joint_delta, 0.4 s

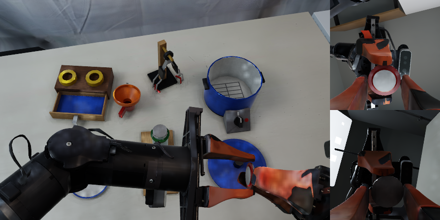R joints 5 15 -22 84 56 2, 88 -109 357, 51 86 4, 21 -7 -98, 35. L joints -41 79 -59 -89 55 -67, 95 -88 363, -23 -95 -19, 94 -27 22, 35. Camera -9 39 743, 50 -11 -86, -21 -98 0

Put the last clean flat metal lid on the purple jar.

R493496499499506505489 L494496500505490491515
